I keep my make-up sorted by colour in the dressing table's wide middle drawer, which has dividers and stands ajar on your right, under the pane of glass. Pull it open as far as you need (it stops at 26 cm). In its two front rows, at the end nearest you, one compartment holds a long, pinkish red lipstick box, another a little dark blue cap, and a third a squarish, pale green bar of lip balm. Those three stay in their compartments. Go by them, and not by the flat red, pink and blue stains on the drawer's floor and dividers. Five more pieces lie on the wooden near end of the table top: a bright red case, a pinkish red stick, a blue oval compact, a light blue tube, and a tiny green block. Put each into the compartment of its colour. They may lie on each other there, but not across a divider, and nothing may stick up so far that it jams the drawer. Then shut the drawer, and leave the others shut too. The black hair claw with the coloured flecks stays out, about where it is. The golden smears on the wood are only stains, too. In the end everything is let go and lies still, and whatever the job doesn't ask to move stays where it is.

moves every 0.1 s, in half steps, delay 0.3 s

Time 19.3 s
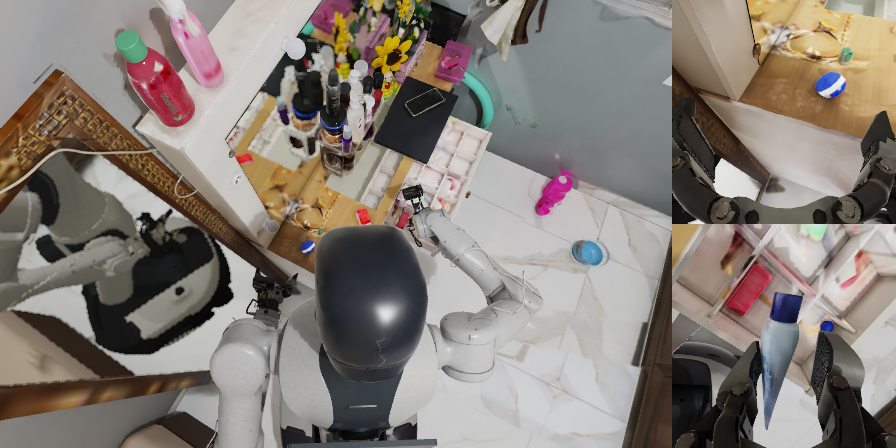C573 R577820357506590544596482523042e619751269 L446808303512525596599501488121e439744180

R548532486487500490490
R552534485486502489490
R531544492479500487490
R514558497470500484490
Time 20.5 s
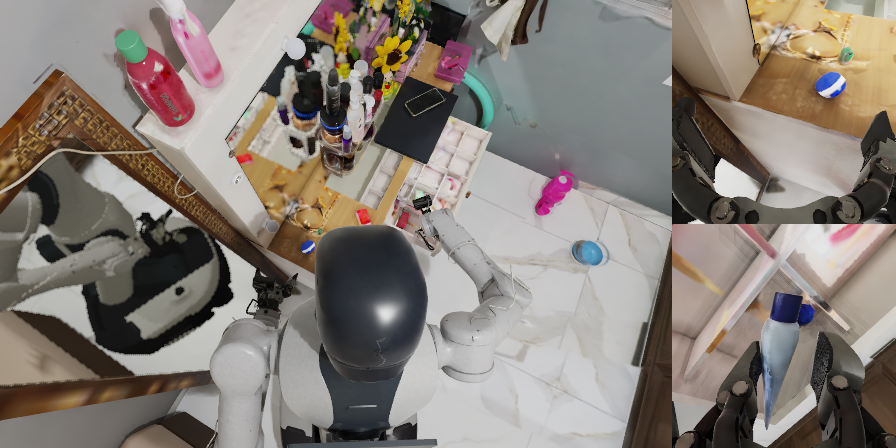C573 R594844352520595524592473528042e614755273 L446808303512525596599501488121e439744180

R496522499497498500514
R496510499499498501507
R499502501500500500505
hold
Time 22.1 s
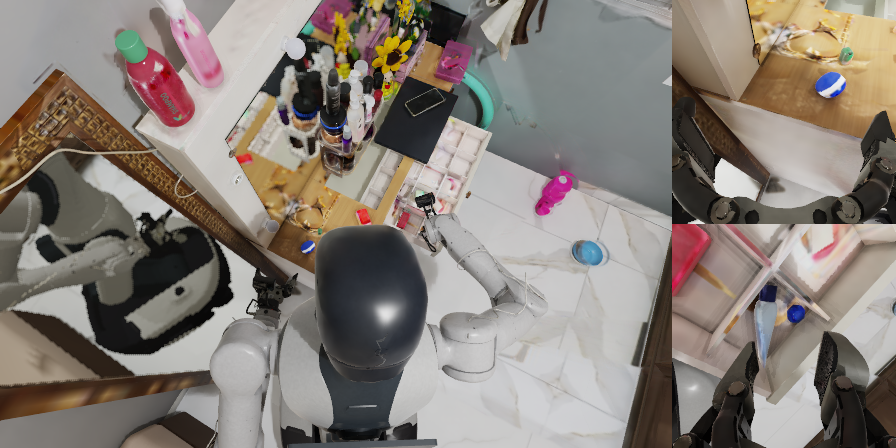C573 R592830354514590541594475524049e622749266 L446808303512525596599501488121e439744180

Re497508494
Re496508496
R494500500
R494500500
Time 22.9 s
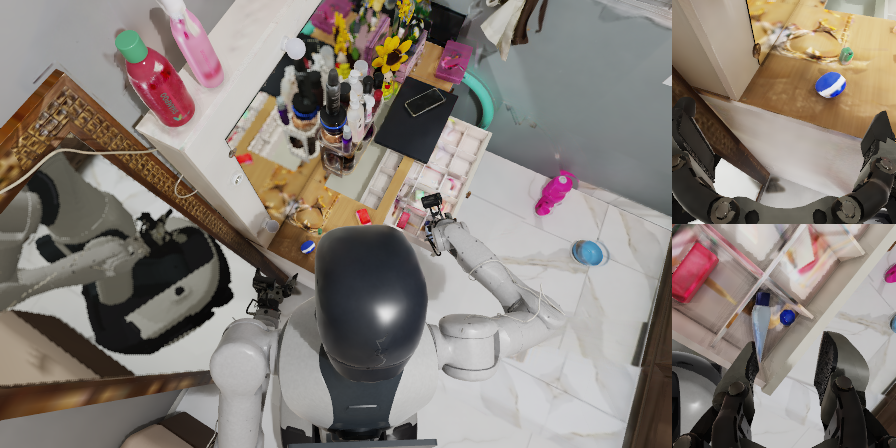C573 R593822353510585551595476522049e628745259 L446808303512525596599501488121e439744180

hold
R472498494497488500519
R442498490496476501519
R425496490496470504512
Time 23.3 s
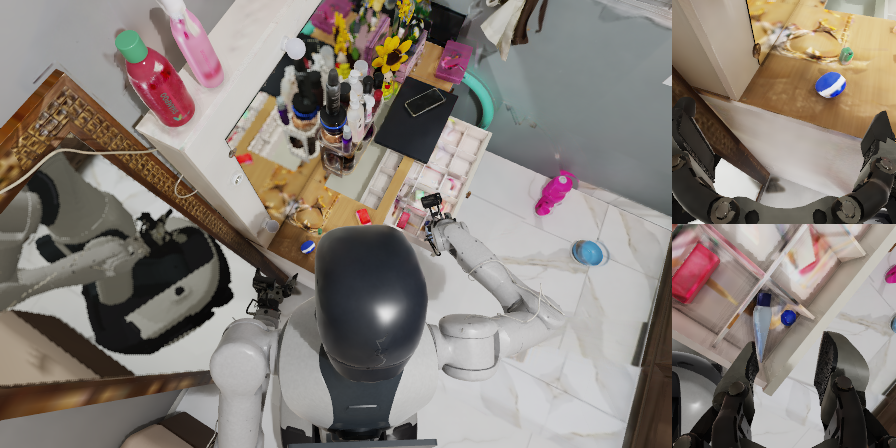C573 R592822353510585551595476522049e627745259 L446808303512525596599501488121e439744180

R425496487496468504500
R443496491497476503500
R443498491497476503500
R435498491497472503500
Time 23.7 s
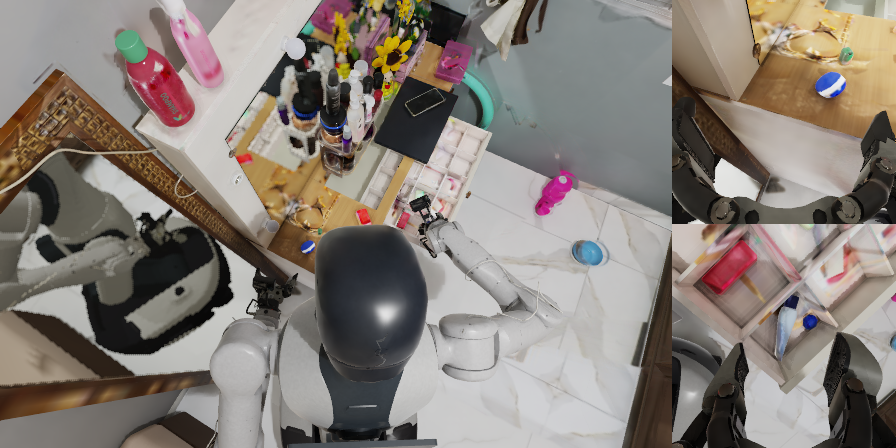C573 R581821351500587549590478538067e627746261 L446808303512525596599501488121e439744180

R443498491499478501500
R443498491497476500500
R432498488496470501500
R442496493497478503500
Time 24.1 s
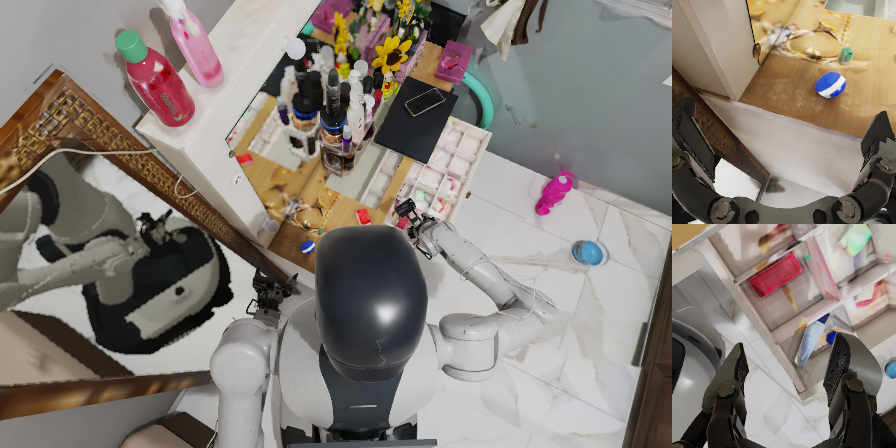C573 R569821349490588547582480554067e625747263 L446808303512525596599501488121e439744180

R442496493496478501500e479520513
R434498490496472501500e473524515
R441498494497478503500
R442498493497476500500
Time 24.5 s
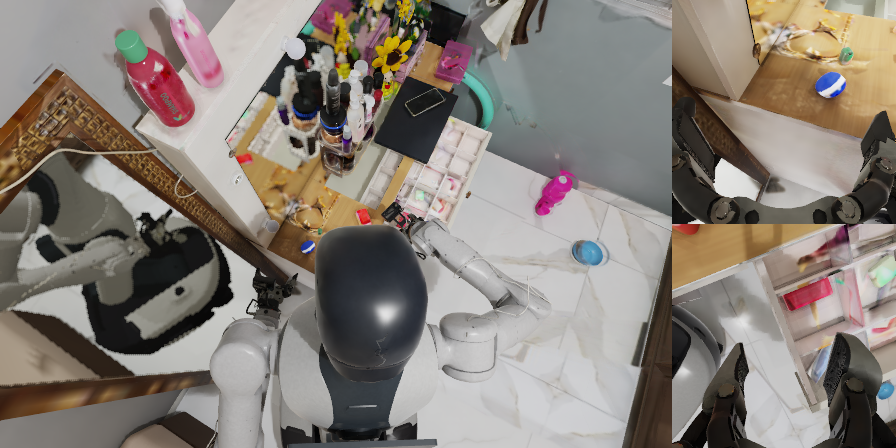C573 R557820347482589542571482569067e622750266 L446808303512525596599501488121e439744180

R434500490497472500500
R442498493496478501500
R443500491496476501500
R434498490497472500500
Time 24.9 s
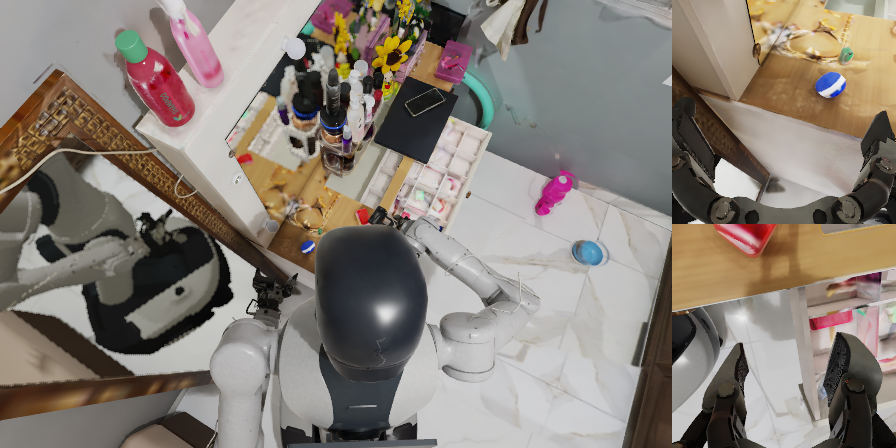C573 R545820345474590535557485581067e617753269 L446808303512525596599501488121e439744180

R443500491497478500500
R442498493497476500500
R435500491496472499500
R441498491496476501500
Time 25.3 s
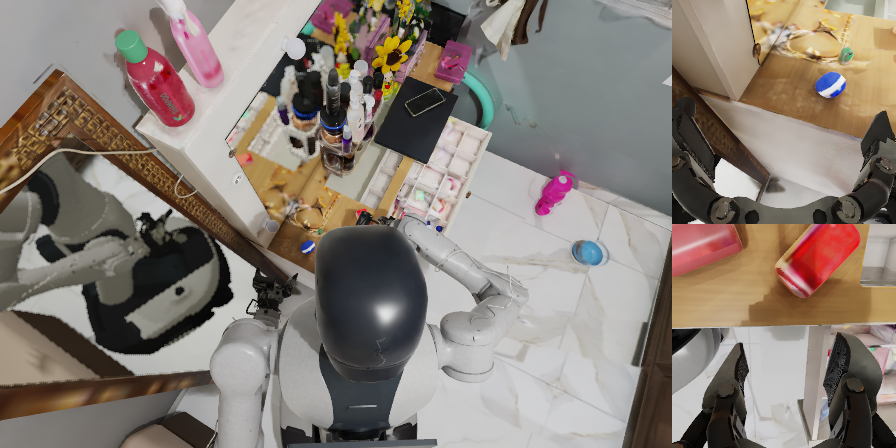C573 R532820342468591527541487590067e611756274 L446808303512525596599501488121e439744180

R439500493496476501500
R434502490496472499500
R439500490496476499500
R441498491496476499500
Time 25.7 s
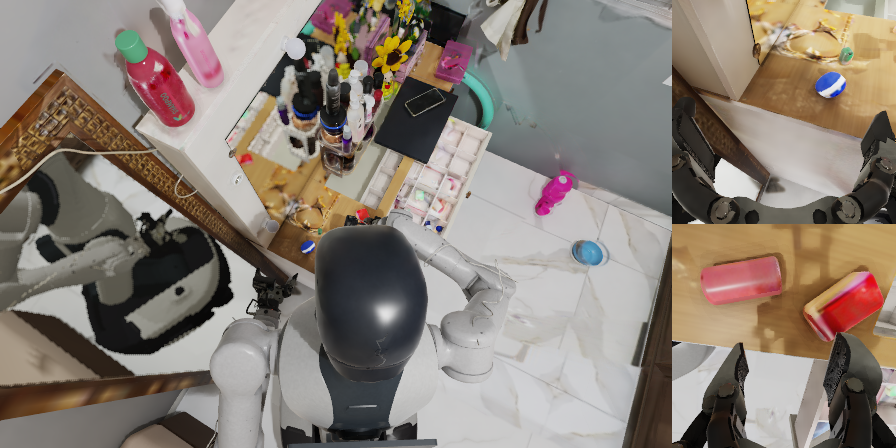C573 R522820340464591520526489596067e606757279 L446808303512525596599501488121e439744180

R435500491497472497500
R441500491499478499500
R439500490496478499500
R435502488494472497500
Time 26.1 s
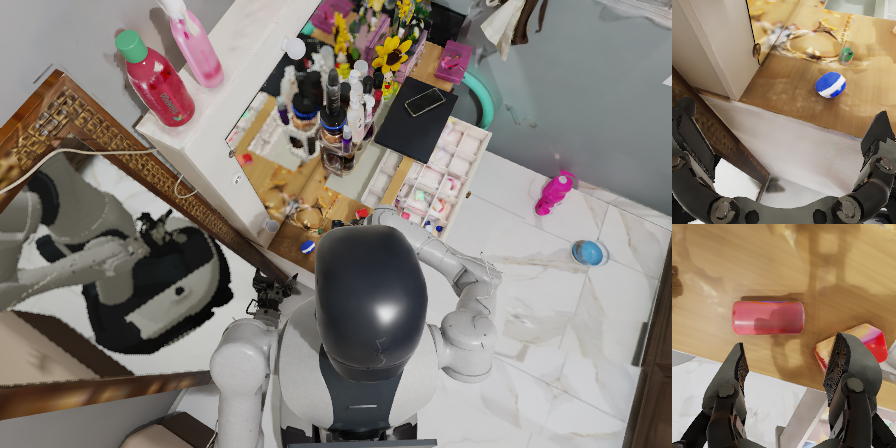C573 R509820338462592509506493600067e596758286 L446808303512525596599501488121e439744180

R439498493499476499500
R439500493499476499500
R434502490497472497500e438474539
R439500490497476497500e446470537
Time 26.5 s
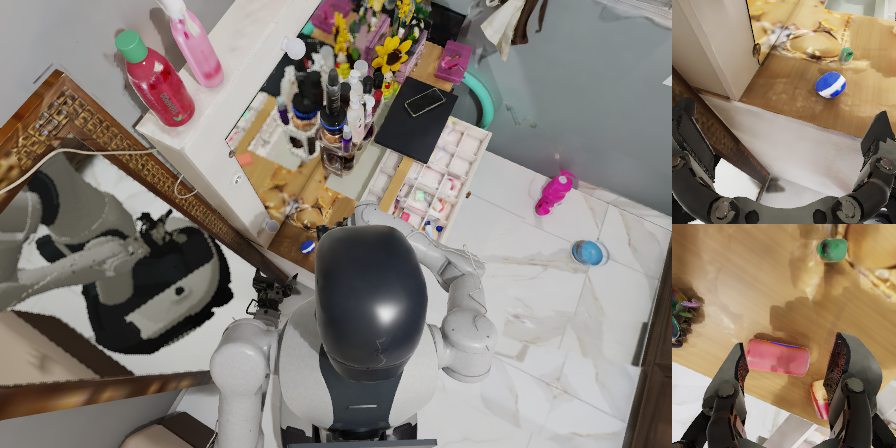C573 R496821335463593500488495599067e585758292 L446808303512525596599501488121e439744180

R445498495499476496500
R445502493497476497500
R442500490499478499500
R465500496499488499500e462470521
